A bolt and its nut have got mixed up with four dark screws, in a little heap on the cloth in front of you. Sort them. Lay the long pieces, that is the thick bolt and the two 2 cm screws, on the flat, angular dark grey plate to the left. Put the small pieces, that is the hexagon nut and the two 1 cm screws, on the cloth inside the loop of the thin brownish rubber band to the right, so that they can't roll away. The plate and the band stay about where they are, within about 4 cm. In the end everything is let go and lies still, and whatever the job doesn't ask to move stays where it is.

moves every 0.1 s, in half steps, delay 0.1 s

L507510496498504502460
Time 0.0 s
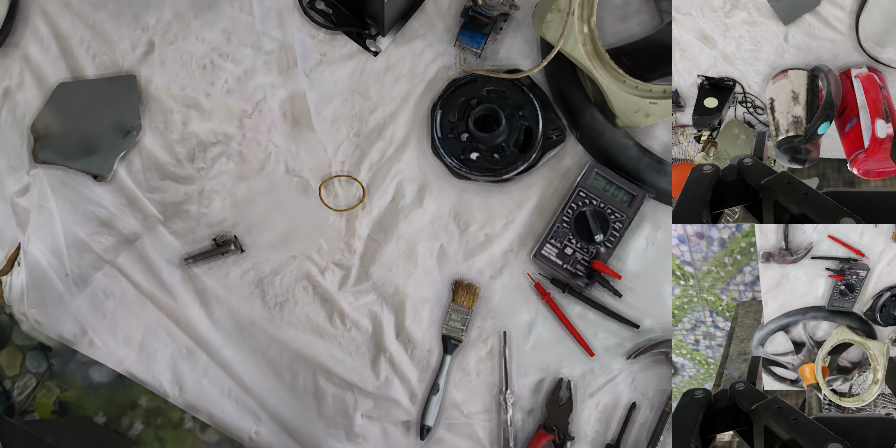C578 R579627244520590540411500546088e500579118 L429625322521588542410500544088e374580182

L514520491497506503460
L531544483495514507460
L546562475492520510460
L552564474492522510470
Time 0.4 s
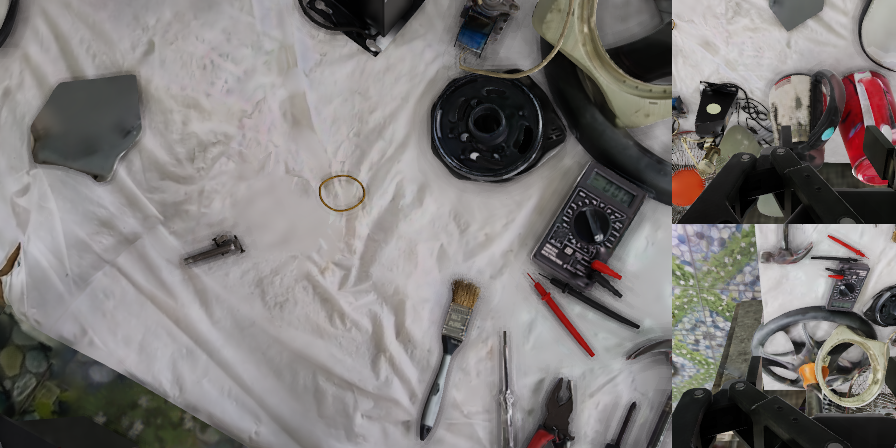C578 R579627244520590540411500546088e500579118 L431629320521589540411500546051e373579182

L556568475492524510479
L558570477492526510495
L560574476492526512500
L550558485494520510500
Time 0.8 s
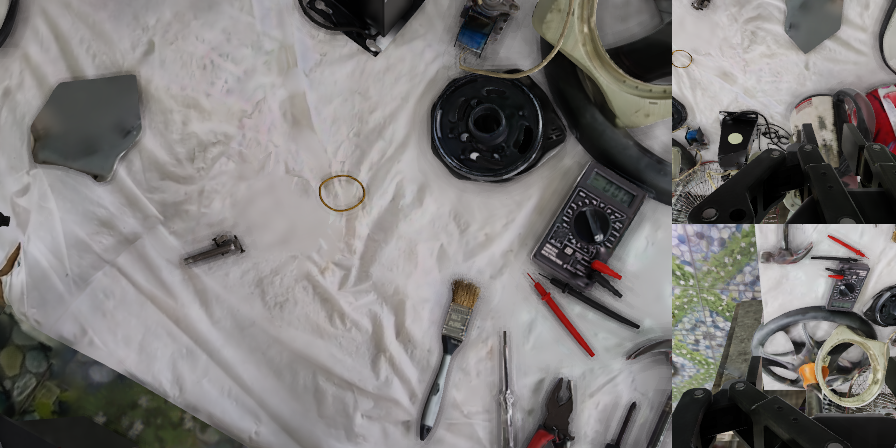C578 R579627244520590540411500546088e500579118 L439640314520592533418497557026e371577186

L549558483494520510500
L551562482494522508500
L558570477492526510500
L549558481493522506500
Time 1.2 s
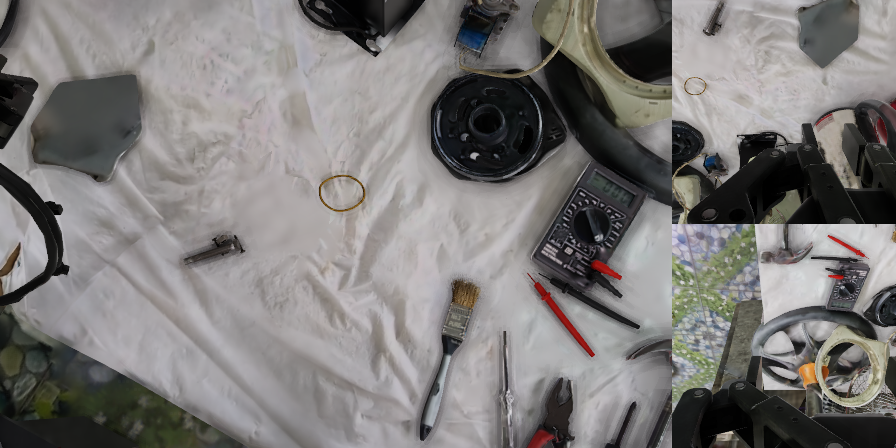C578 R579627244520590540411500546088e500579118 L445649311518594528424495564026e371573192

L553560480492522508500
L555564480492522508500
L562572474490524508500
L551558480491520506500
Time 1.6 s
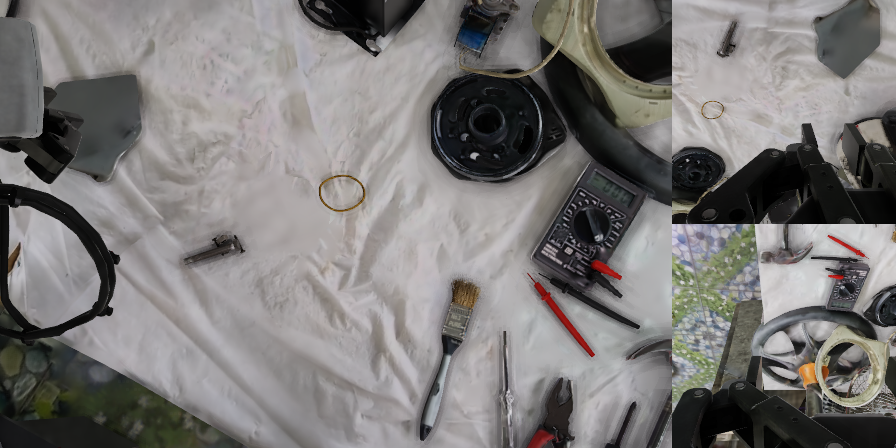C578 R579627244520590540411500546088e500579118 L451658307516596523431494572026e372568199

L552562478491520506500
L554566478492522508500
L562572474490526508500
L552560478491520506500
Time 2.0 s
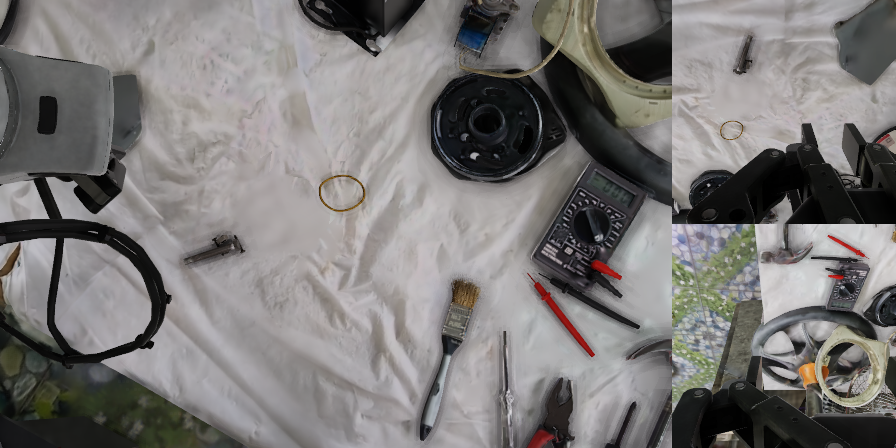C578 R579627244520590540411500546088e500579118 L457667304513597518438494578026e376562208

L552564478489520507500
L557566479490522508500
L562570476490524508500
L556556483492518508500
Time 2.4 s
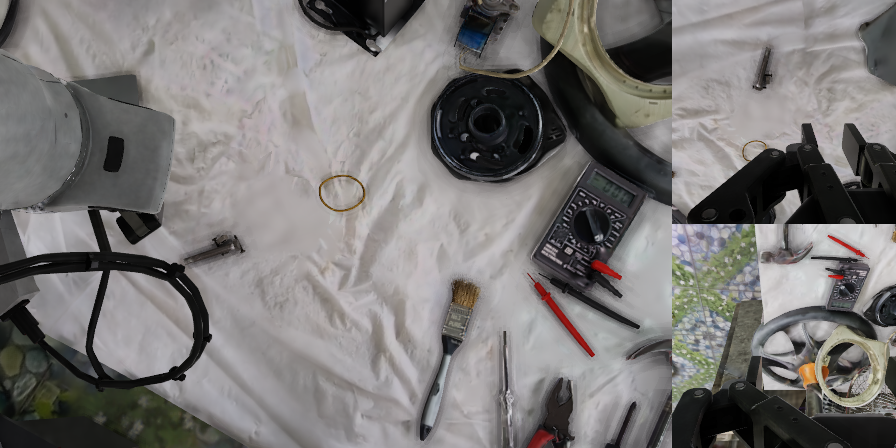C578 R579627244520590540411500546088e500579118 L463677300511599513446494584026e383557217

L556562483490518508500
L558568483490520508500
L561576480488522509500
L552564484489518507500
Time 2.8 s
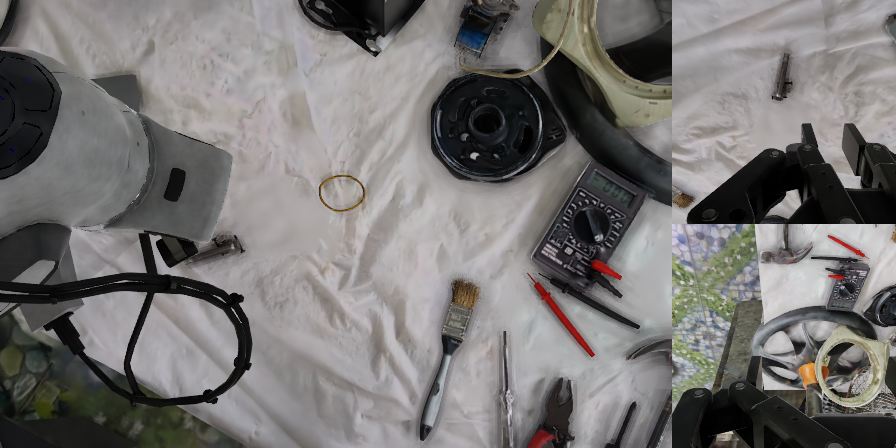C578 R579627244520590540411500546088e500579118 L469686296507599509455495589026e393553227

L546562488489518507500
L541556491491518506500
L537552492493516506500
L535546492493514504500
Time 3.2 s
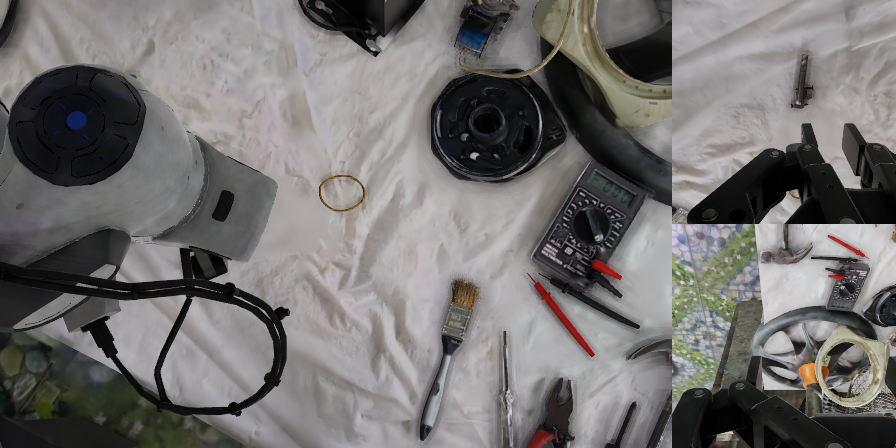C578 R579627244520590540411500546088e500579118 L473694294503600504462497592026e403552236

L531540493495512503500
L528534496494512501500
L524522497496508501500
L522520497496508501500
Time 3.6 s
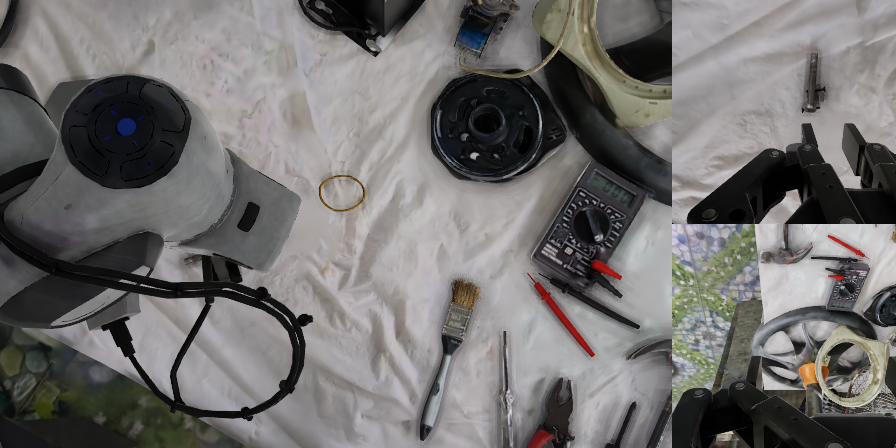C578 R579627244520590540411500546088e500579118 L475699293501600502467498594026e409552241

L520518498496506501500
L520520496496508501500
L520522496496508501500
L520520496498506498500
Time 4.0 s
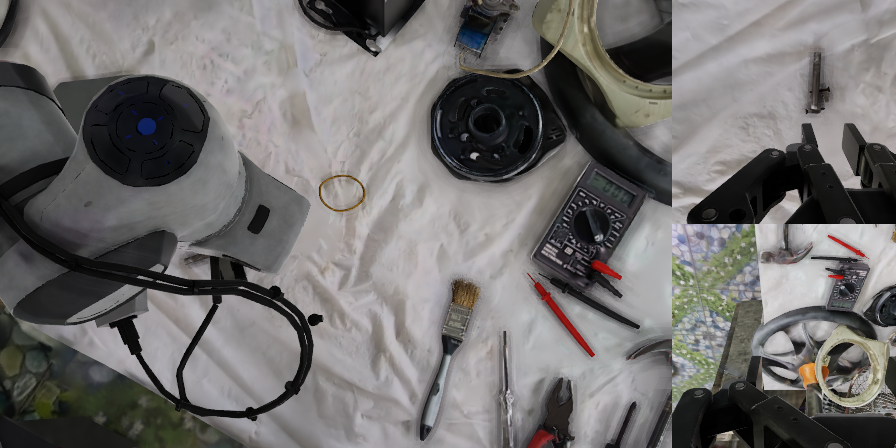C578 R579627244520590540411500546088e500579118 L476701293499600501469499595026e412553243

L518516498
L516512498
L514508499
L514504499
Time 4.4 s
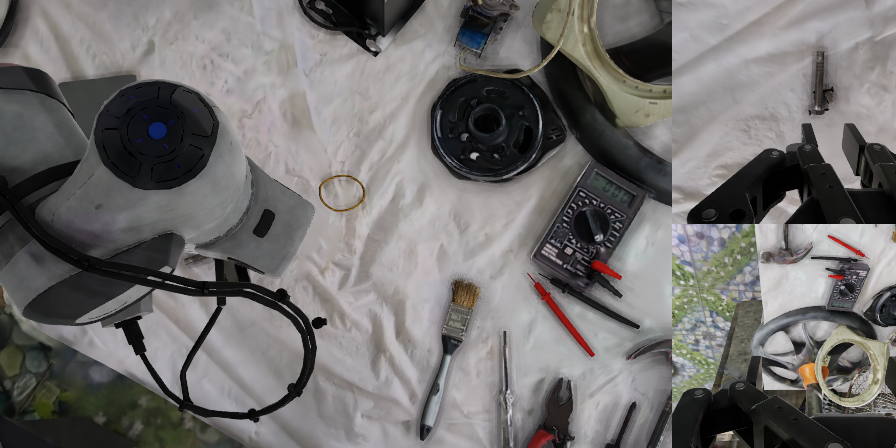C578 R579627244520590540411500546088e500579118 L477703293499600501470499595026e413553244

L514504499
L514504499
L512504499
L508504498
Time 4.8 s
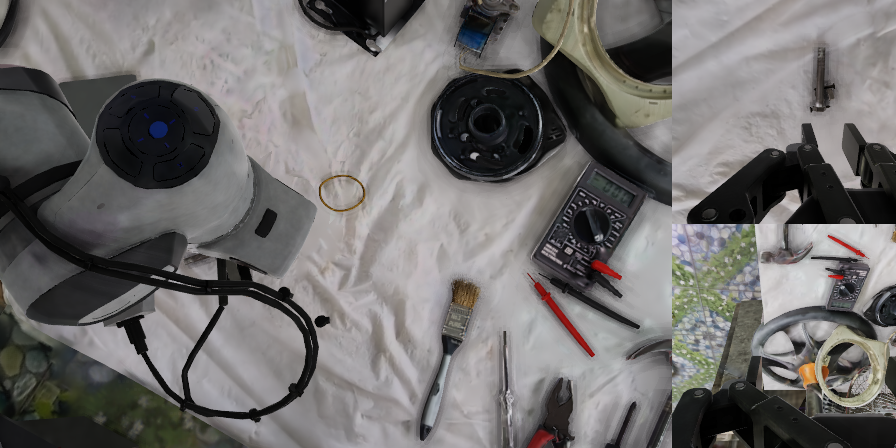C578 R579627244520590540411500546088e500579118 L478703292500600500470500595026e414553244

L504502499
hold
hold
hold
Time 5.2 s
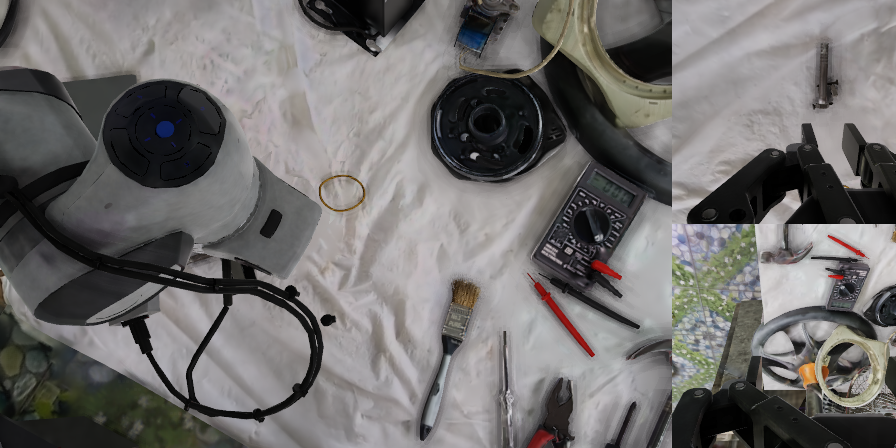C578 R579627244520590540411500546088e500579118 L479703292500600500471500596026e415554245

hold
L494504499
L487508497
L470522494
L453534492
L440544489
L435544492
L439538495
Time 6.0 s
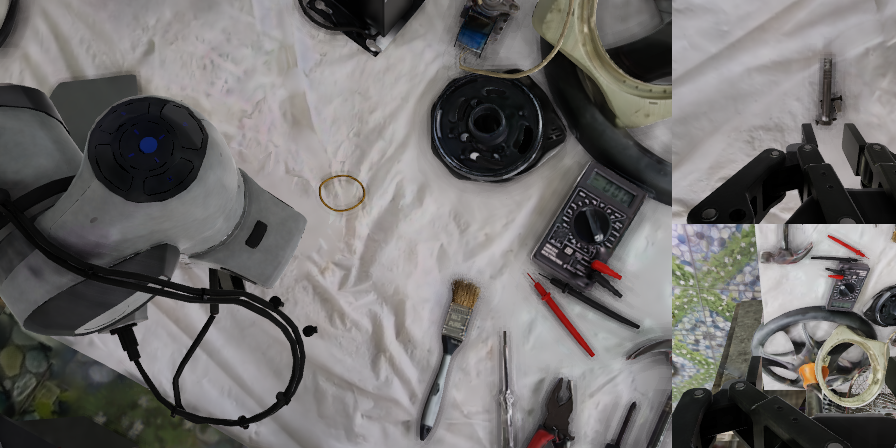C578 R579627244520590540411500546088e500579118 L474708291500600500471500596026e416554246

L452534498
L463530500
L471526500
L473524500
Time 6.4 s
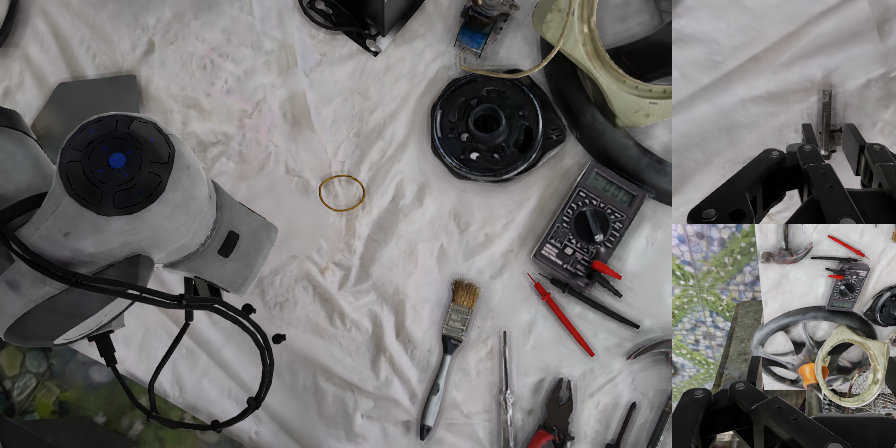C578 R579627244520590540411500546088e500579118 L469713290500600500471500596026e418555249

L476520501
L478520503
L480520502
L482518502
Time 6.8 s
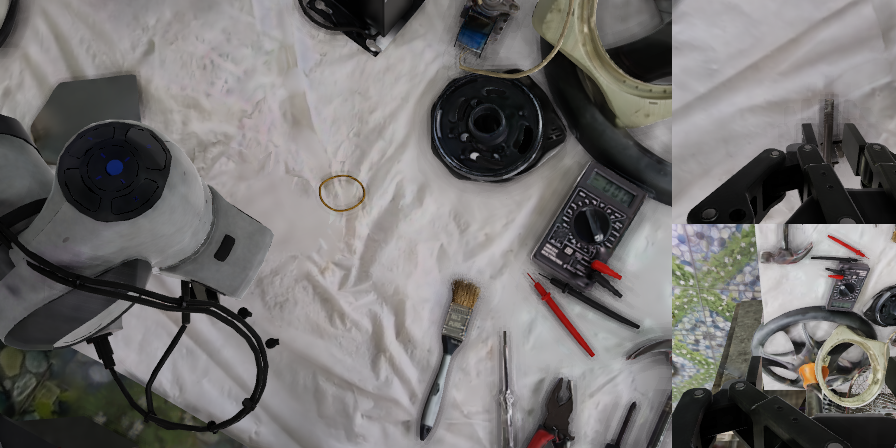C578 R579627244520590540411500546088e500579118 L469715290500600500471500596026e421556251

L484518502
L484512502
L484508503
L486504503
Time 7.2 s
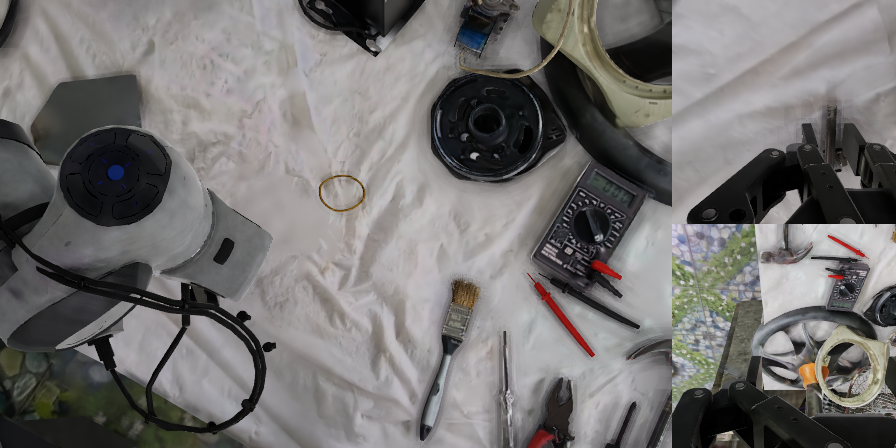C578 R579627244520590540411500546088e500579118 L468717290500600500471500596026e423556252

L487502505
L487500505
L487500505
L486500503
L488500503
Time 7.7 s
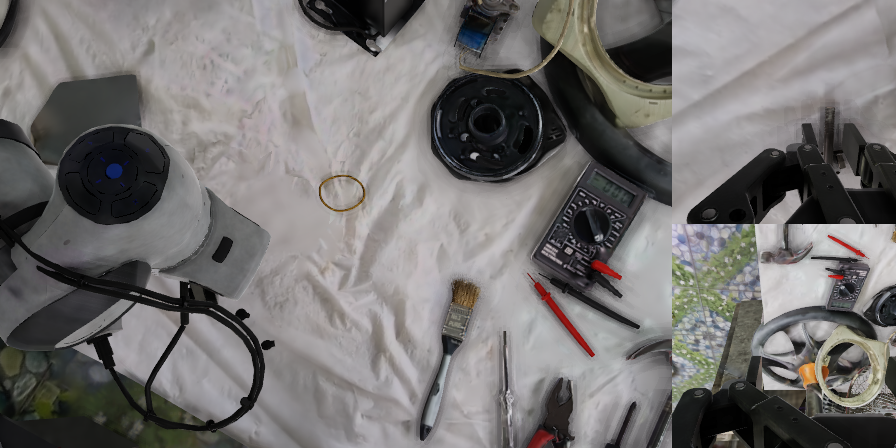C578 R579627244520590540411500546088e500579118 L467717290500600500470500595026e423556253

L492500500
L496500499
hold
hold
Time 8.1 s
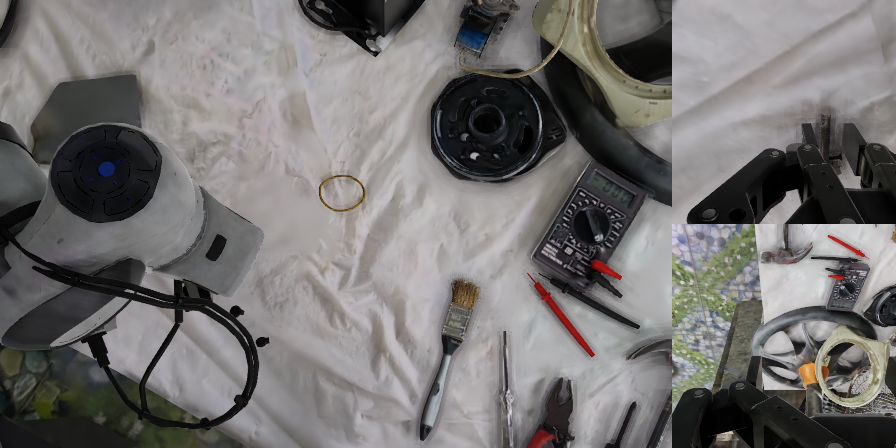C578 R579627244520590540411500546088e500579118 L466718290500600500470500595026e423556253

hold
L500500500
L500502500
L500506500
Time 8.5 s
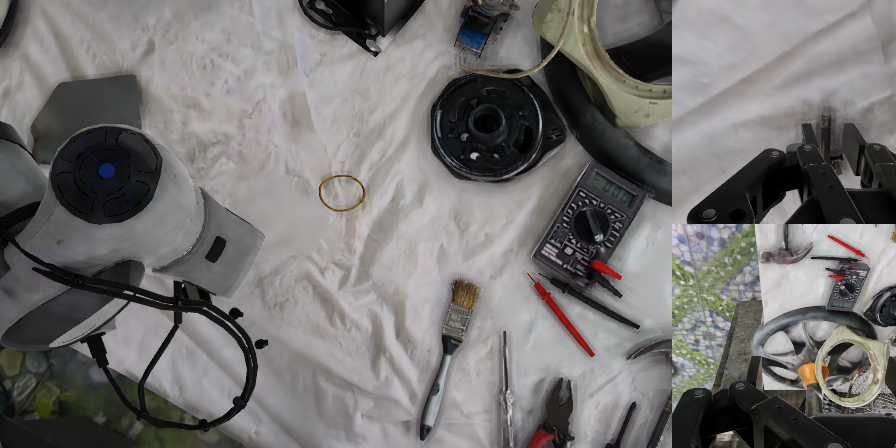C578 R579627244520590540411500546088e500579118 L466718290500600500471500596026e423556253

L500508500
L500510500
L500512500
L500514500
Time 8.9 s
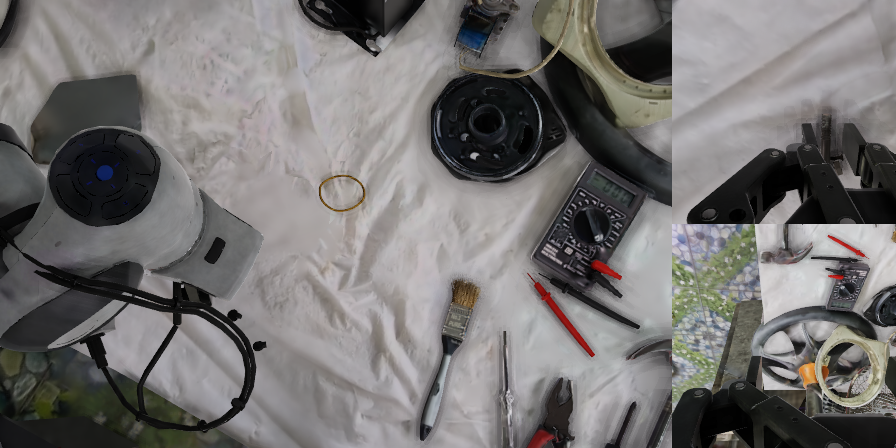C578 R579627244520590540411500546088e500579118 L466718290501600500471500596026e423557253

L500516500
L500516500
L500516500
L502516502
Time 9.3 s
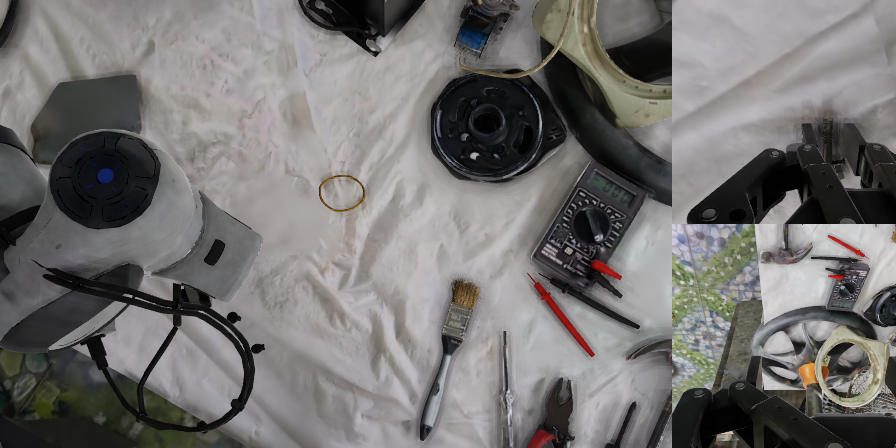C578 R579627244520590540411500546088e500579118 L466719290501600500471500596026e424557254

L502516502
L502516502
L503516503
L500500500500500500500
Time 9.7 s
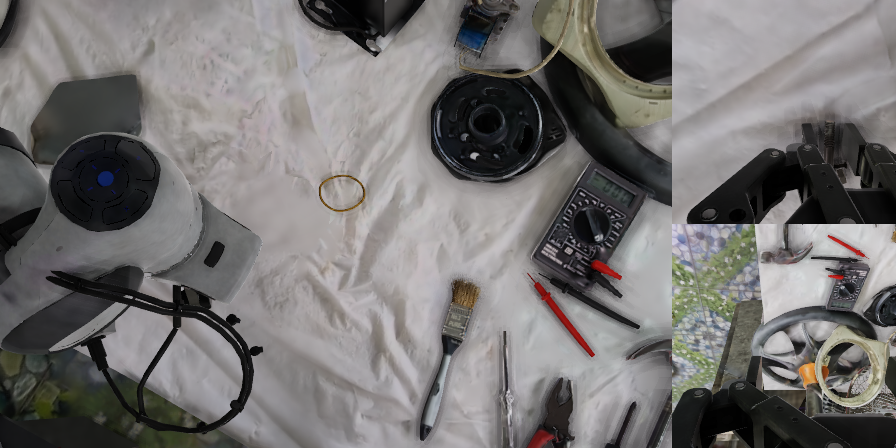C578 R579627244520590540411500546088e500579118 L466720290501600500471500596026e425557255

hold
L500498500
L500496498
L498494498
L498492498
L498492498
L498494498500500500487
L498494498498500502487
L498494498498500502475
L499494496498500502487
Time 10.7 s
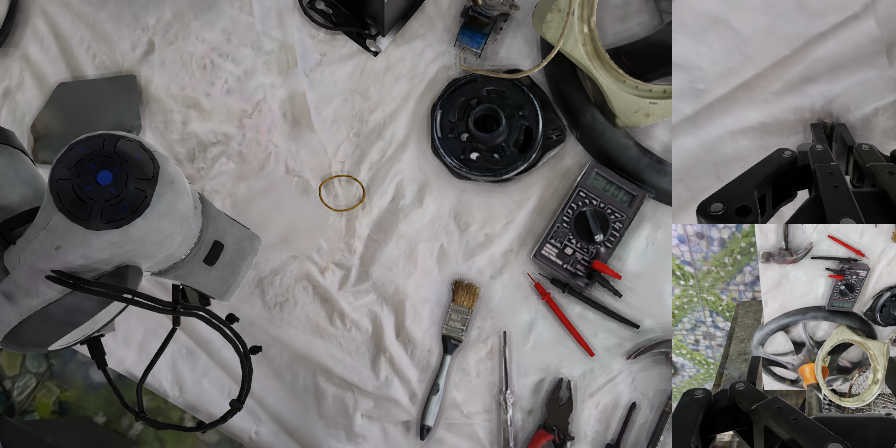C578 R579627244520590540411500546088e500579118 L466720290501600501472500596012e425557255

L499496496498500502488
L499496496498498502495
L499494496498498502495
L500494498498498500495
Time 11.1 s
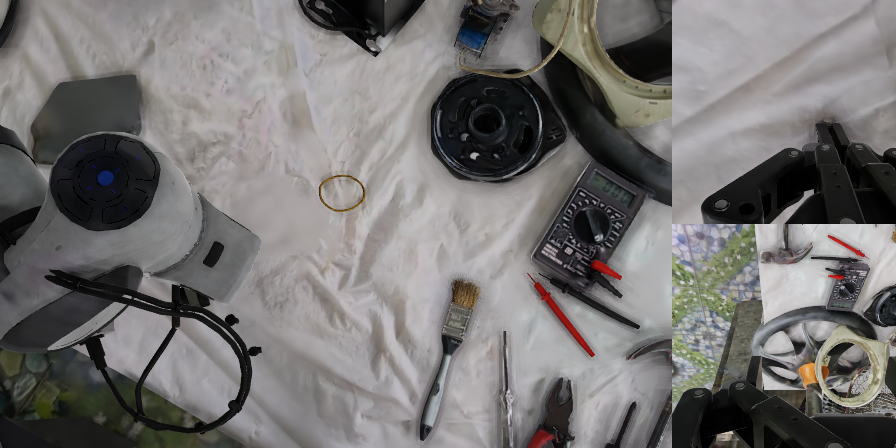C578 R579627244520590540411500546088e500579118 L466720290500600500472500596006e424557254

L502488500
L504482501
L507470503
L507460503
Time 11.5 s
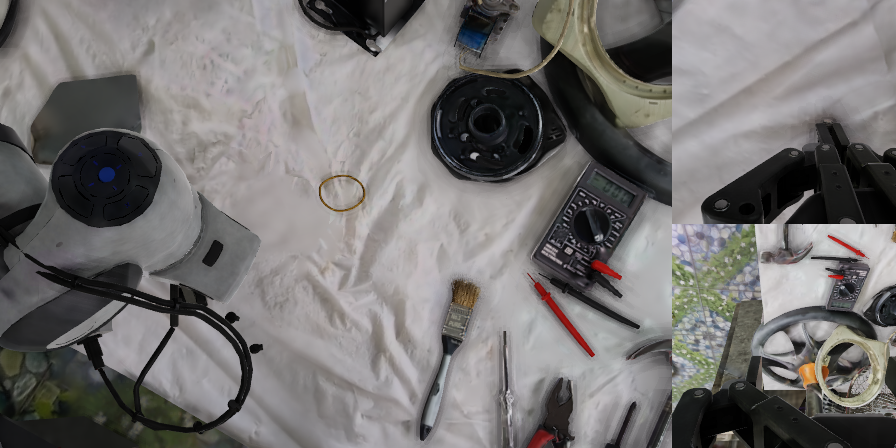C578 R579627244520590540411500546088e500579118 L465719290499600499472500596006e422556253

L520448518
L532438532
L532448534
L529462530
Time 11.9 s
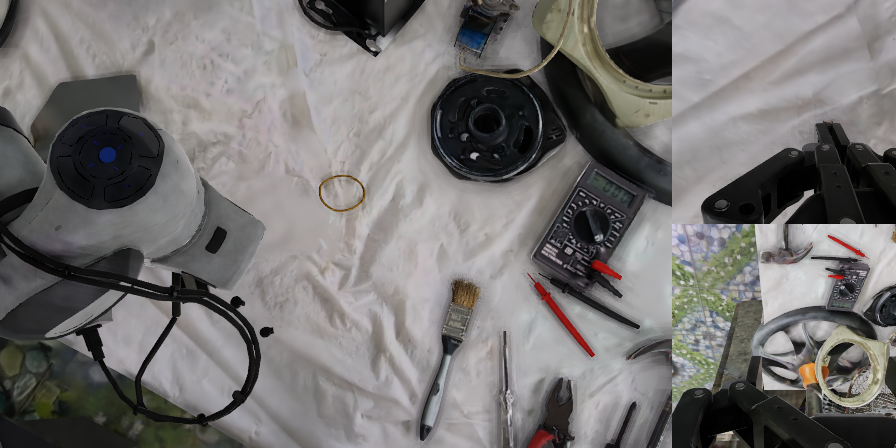C578 R579627244520590540411500546088e500579118 L467711293499600500471500596006e418555249

L523480521
L520490516
L520492516
L518494515
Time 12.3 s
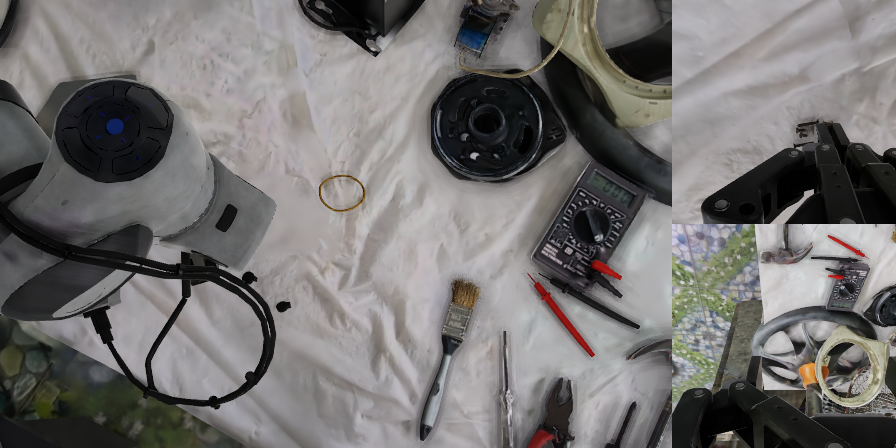C578 R579627244520590540411500546088e500579118 L469708295499600500471500596006e416554247

L515496511
L512500508
L510502506
L510502506
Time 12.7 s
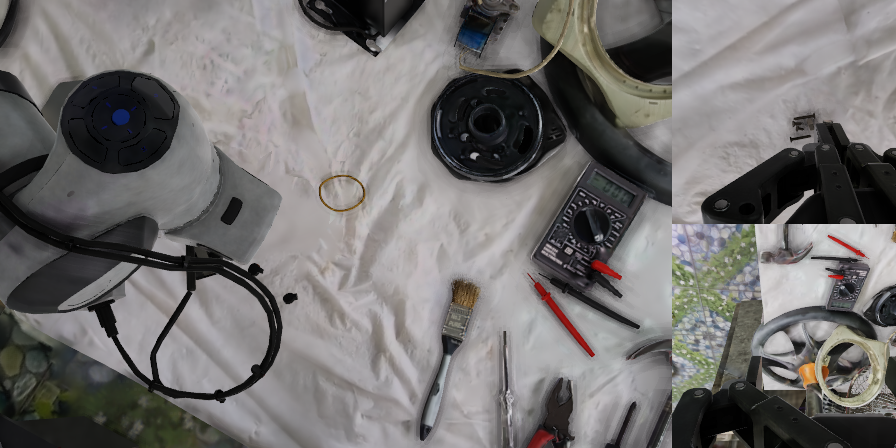C578 R579627244520590540411500546088e500579118 L470708296499600500470500596006e416554247

L510502506
L509502504
L508504500
L506504499
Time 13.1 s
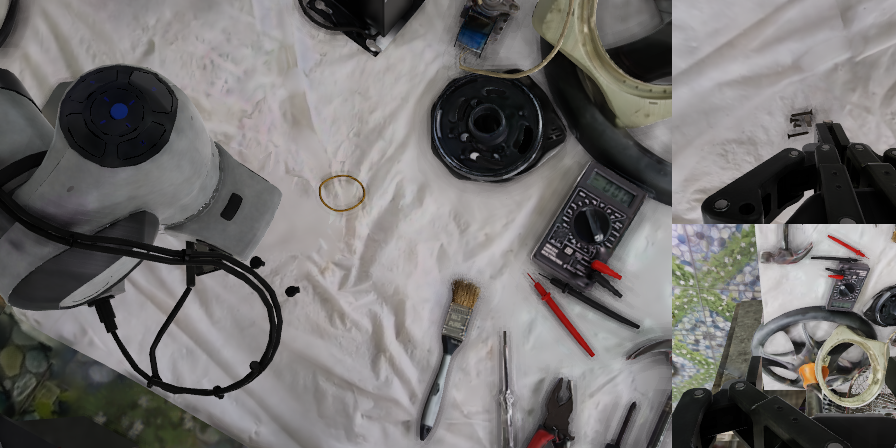C578 R579627244520590540411500546088e500579118 L471707297500600500471500596006e416554247

L504506499
L502506500
L500506500
L500506502
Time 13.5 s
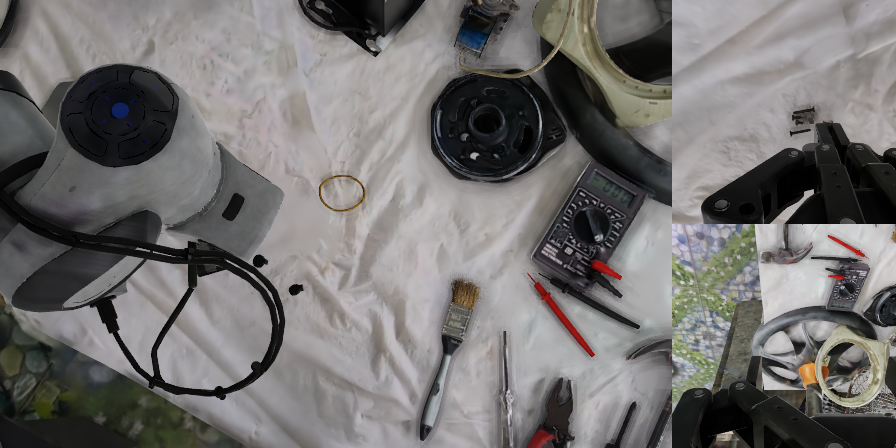C578 R579627244520590540411500546088e500579118 L471707296500600500471500596006e416554248

L500506502
L502504502
hold
hold
hold
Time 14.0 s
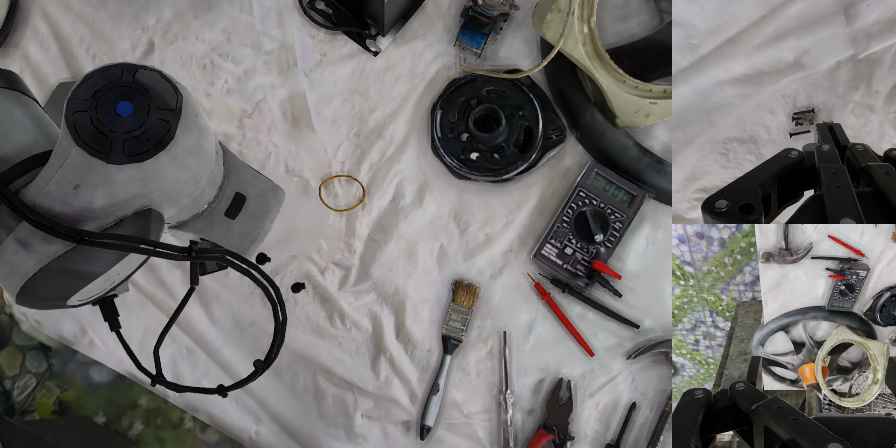C578 R579627244520590540411500546088e500579118 L471708297500600499471501596006e416554248

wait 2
L489500507
L478500513500498500495
L454500531500494500495
L432502544500492500495
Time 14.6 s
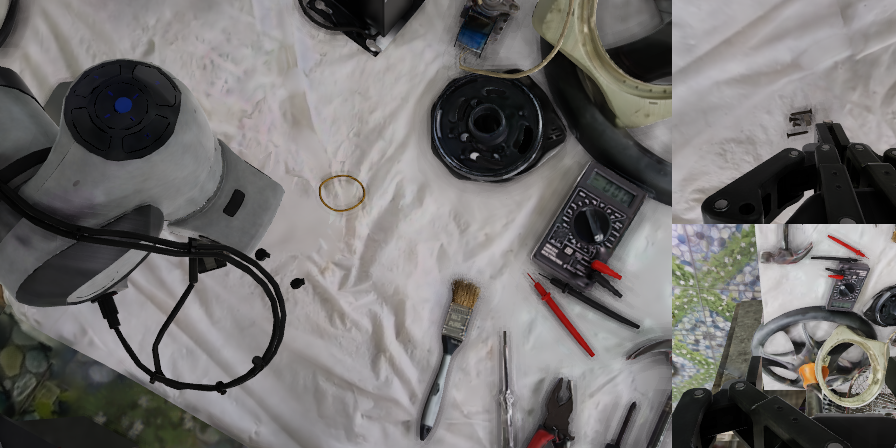C578 R579627244520590540411500546088e500579118 L470708298500600499471501596006e416554249

L426502543500492500495
L418502545502490500495
L415502544502490500495
L414500546502490500495
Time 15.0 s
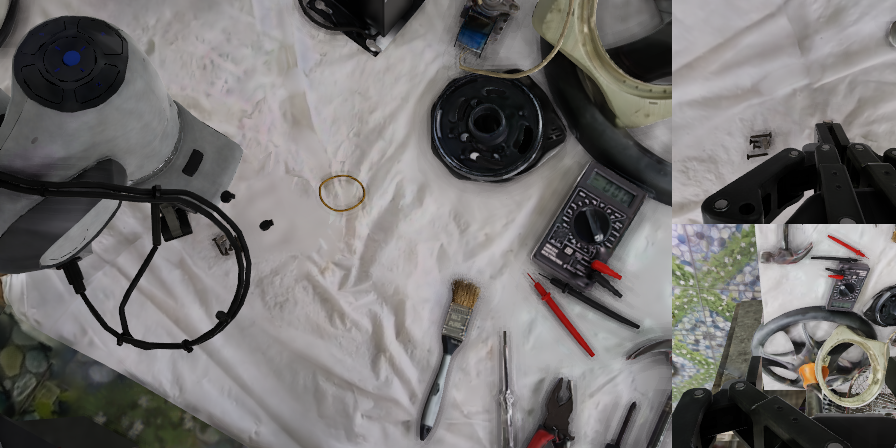C578 R579627244520590540411500546088e500579118 L459709306499600499465501594006e414554251

L434500533504494499495
L434498533504494499495
L430500536504494499495
L421500542504492499495
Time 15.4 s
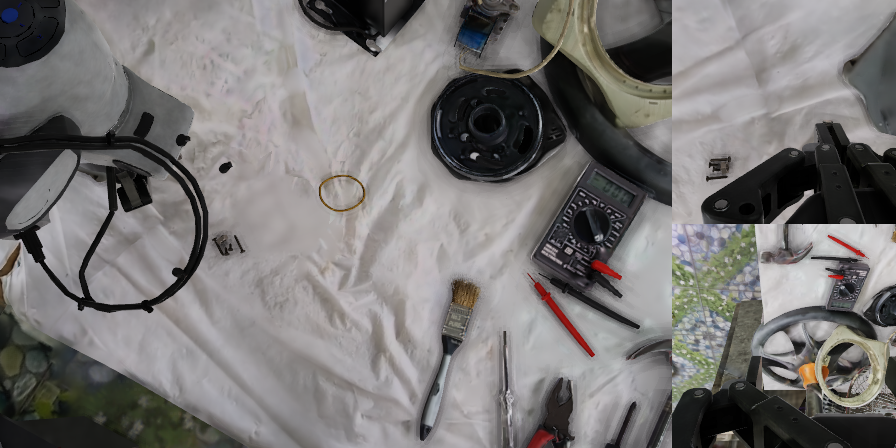C578 R579627244520590540411500546088e500579118 L450709312500600498461501592006e412554252

L434500535504494499495
L435502537504494499495
L438504536504496499495
L441504538504496499495
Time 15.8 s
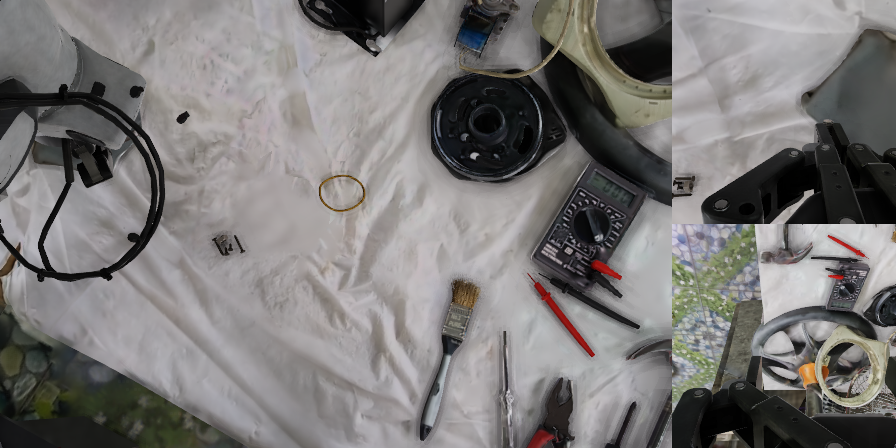C578 R579627244520590540411500546088e500579118 L440709318500600498458502591006e410554253

L449506536
L461516529504496499495
L474524522
L482530518
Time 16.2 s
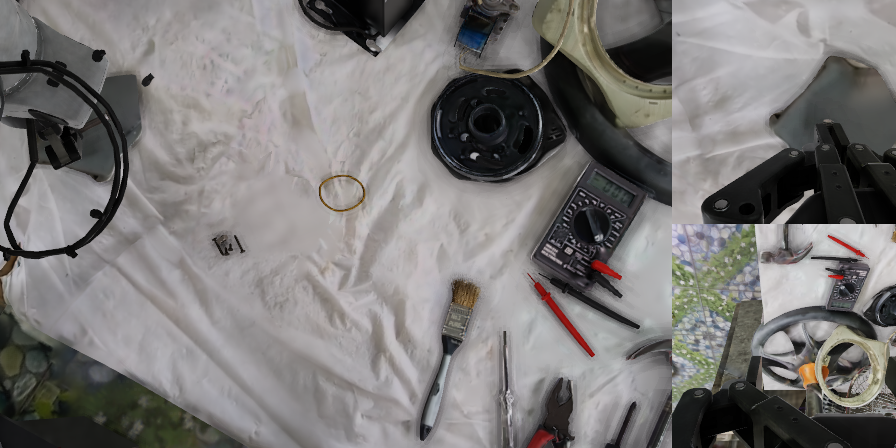C578 R579627244520590540411500546088e500579118 L433710322500600499456501590006e410555255

L485530516
L489528513
L492526512
L494524510
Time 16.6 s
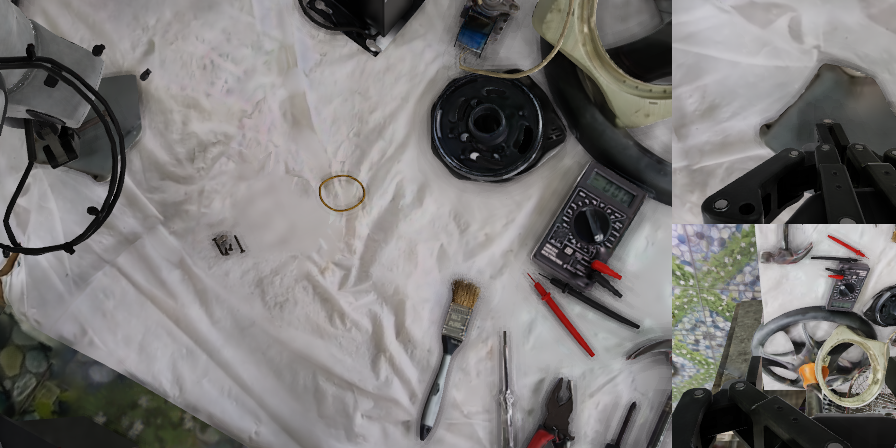C578 R579627244520590540411500546088e500579118 L432714323500600498456502590006e412556259

L498516509
L499516506
L501514506
L499512506
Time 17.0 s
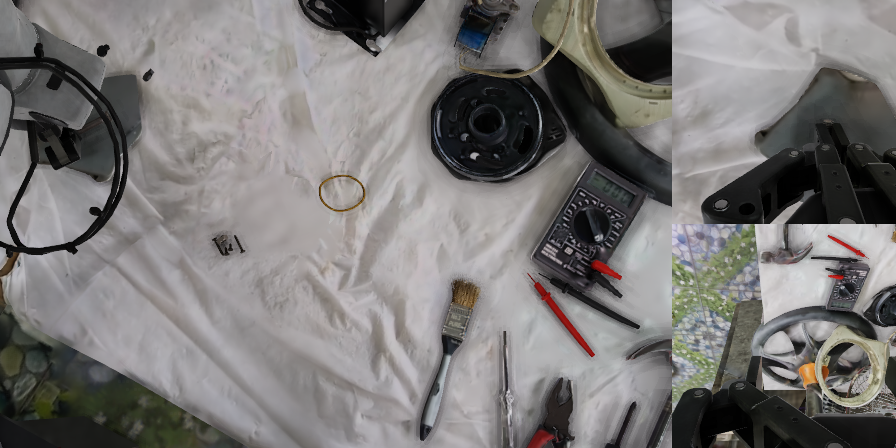C578 R579627244520590540411500546088e500579118 L432716323500600498456502590006e414557262

L499508506
L497504507
L497502507
L497500507
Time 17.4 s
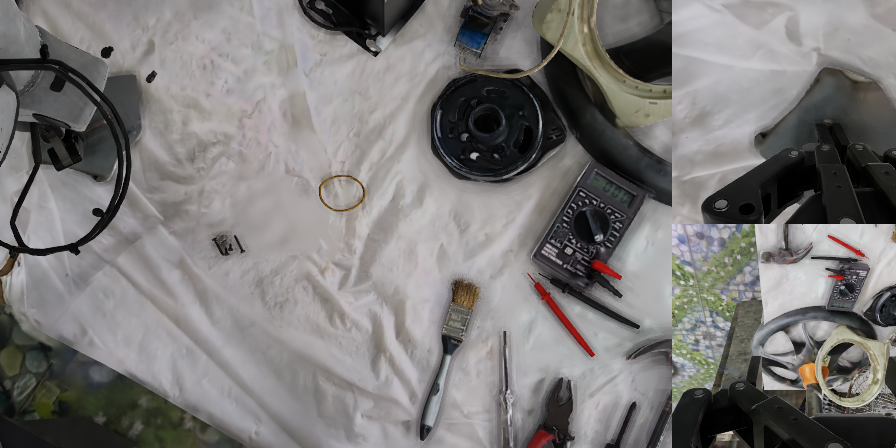C578 R579627244520590540411500546088e500579118 L432717323500600498456502590006e415558263

L499500504
hold
hold
hold
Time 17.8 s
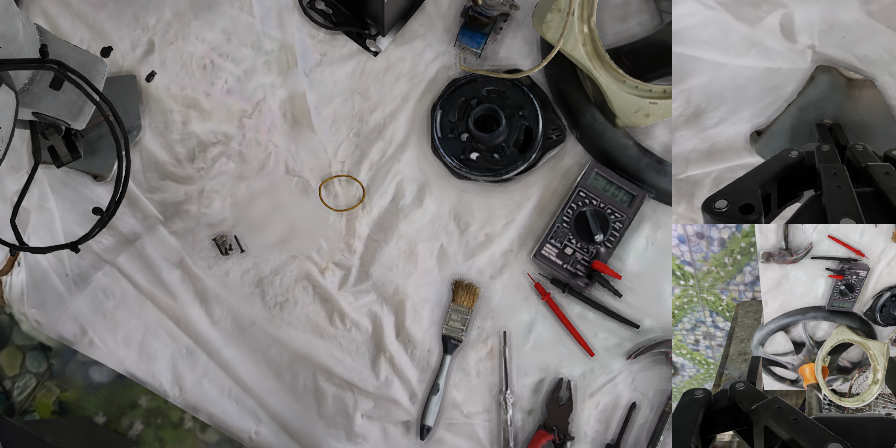C578 R579627244520590540411500546088e500579118 L432717324500600500456500590006e415558263

L499502496
L499500496
L499500496
hold
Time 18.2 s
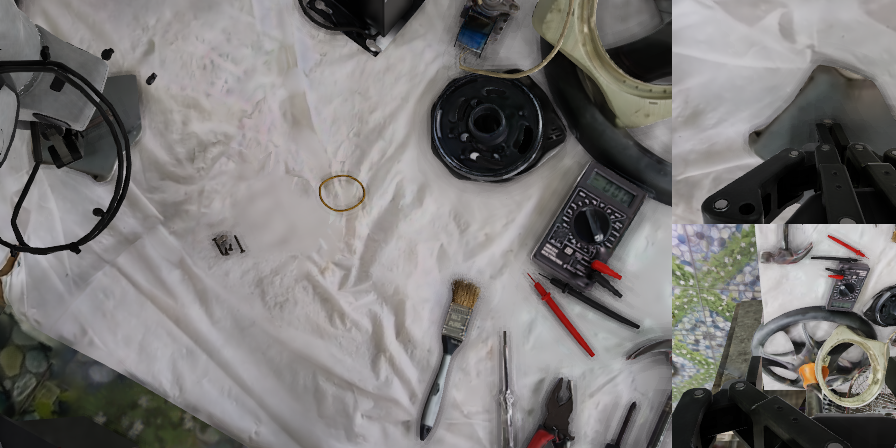C578 R579627244520590540411500545088e500579118 L431717324500600500456500590006e415558263

hold
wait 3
L500498500500498500514
L500498500500498500511
L500496500500498500511
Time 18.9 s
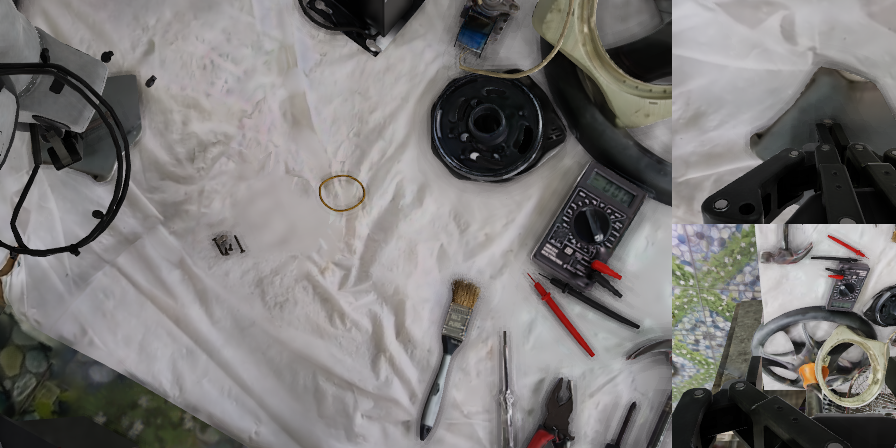C578 R579627244520590540411500545088e500579118 L431717324500600500456500590016e415558263

hold
L500486500
L502474500500496500500
L523460485500492500500
L544446470500488500500
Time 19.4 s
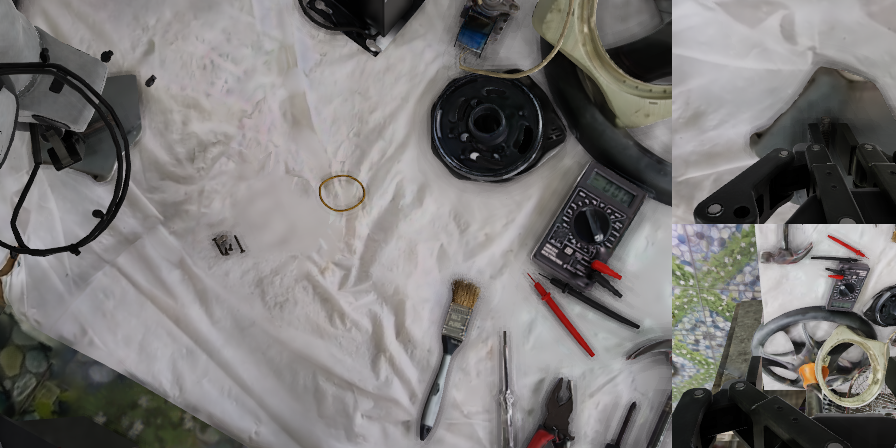C578 R579627244520590540411500545088e500579118 L432717324500600500455500589017e415557262

L544450466498490500500
L557460452498492500500
L563472445498492500500
L570482437498490502500
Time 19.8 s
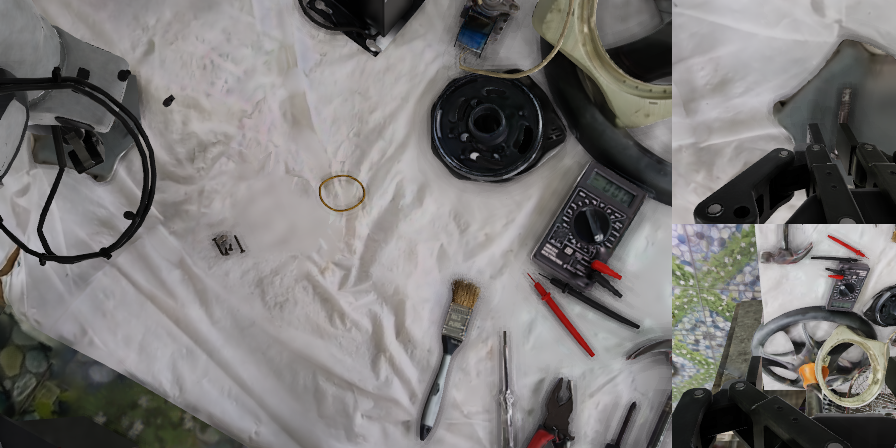C578 R579627244520590540411500545088e500579118 L439712321501600501451500587017e413556258

L577488433497490503500
L582490435498490502500
L578488437498492502500
L579488439498490502500
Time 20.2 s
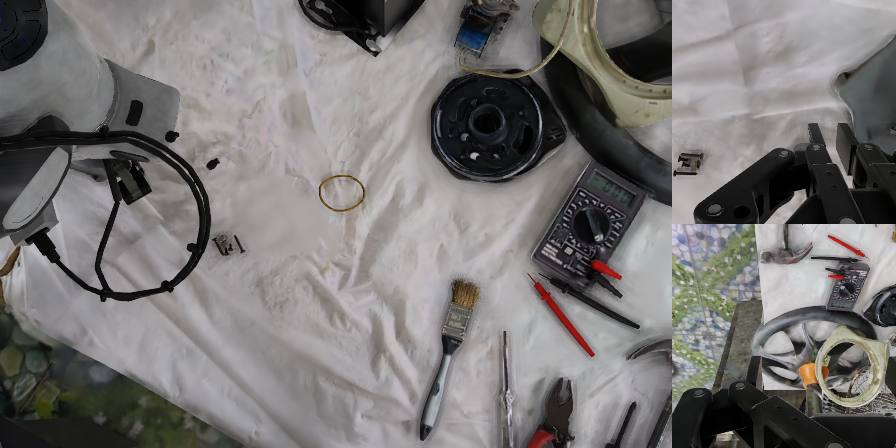C578 R579627244520590540411500545088e500579118 L452712312501600500446500584017e415555255

L577488440498490502500
L573488443498490502500
L552488460498494502500
L546488467498494502500
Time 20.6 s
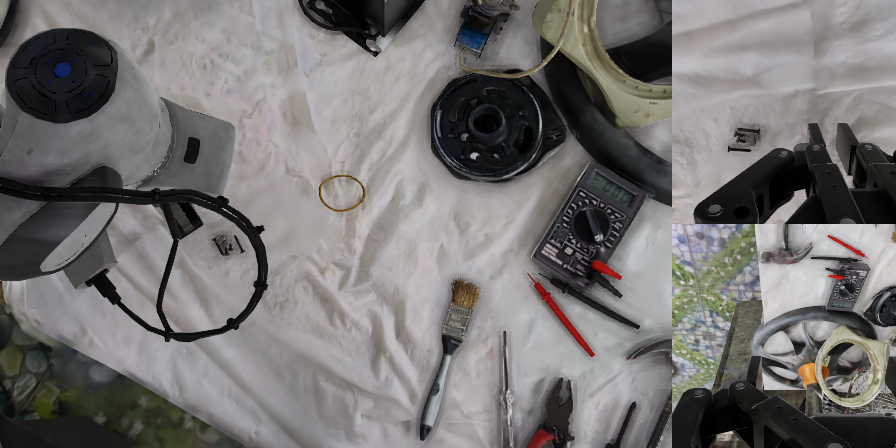C578 R579627244520590540411500545088e500579118 L463712303501600500443501582017e418555253

L541488474498494502500
L542488476499492504500
L540490477499494504500
L536492478499494504500
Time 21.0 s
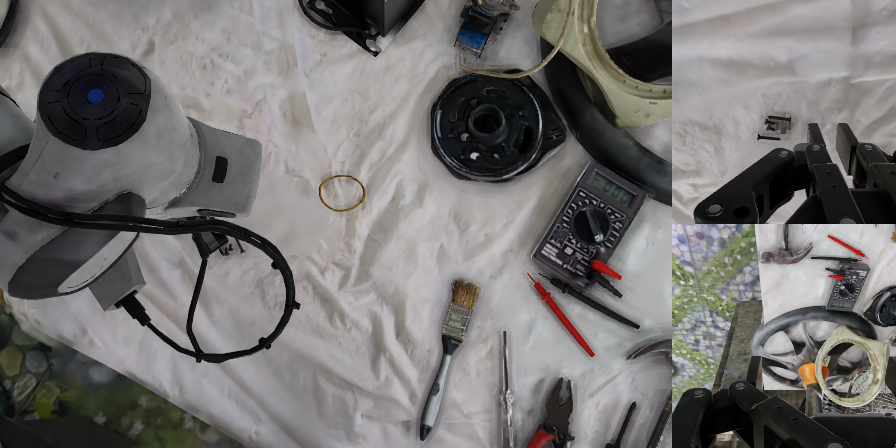C578 R579627244520590540411500545088e500579118 L468712300502600500441501581017e419555252

L529494483499496504500
L520494487499496504500
L518496490499496504500
L518496490499496504500
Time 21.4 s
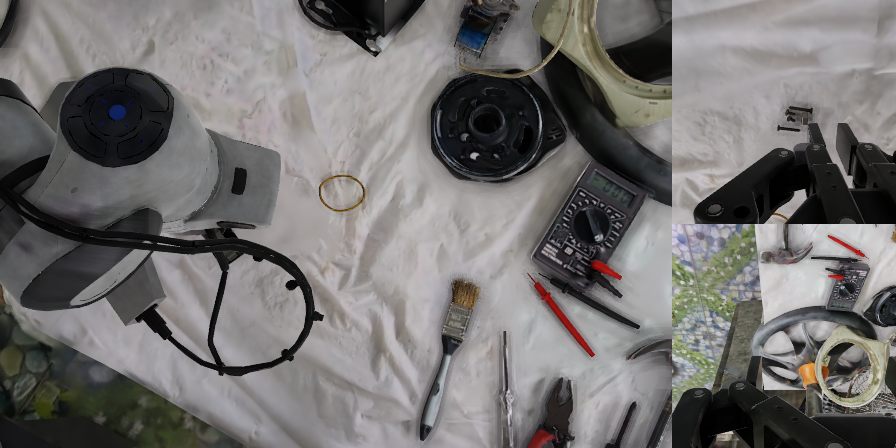C578 R579627244520590540411500545088e500579118 L471711298502600501440501580017e419555251

L522496487499498504500
L524496487499498506500
L518498490497498507500
L513498493497498507500
